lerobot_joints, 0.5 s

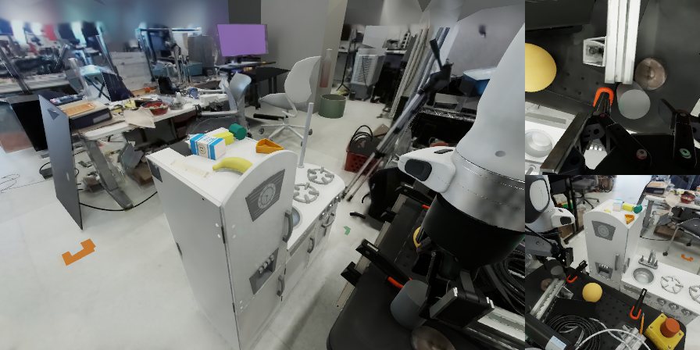R joints 22 4 12 -168 0 168 14, 258 185 61, -6 -2 -100, -36 93 1, 68. Camera 313 466 373, 58 -58 -57, -70 -71 1
{"j1.pos": 22.3, "j2.pos": 4.0, "j3.pos": 12.2, "j4.pos": -167.7, "j5.pos": -0.1, "j6.pos": 168.4, "j7.pos": 13.7, "grip.pos": 76}

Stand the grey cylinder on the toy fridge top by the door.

{"j1.pos": 24.1, "j2.pos": 9.7, "j3.pos": 9.1, "j4.pos": -165.9, "j5.pos": -4.1, "j6.pos": 171.3, "j7.pos": 17.3, "grip.pos": 76}
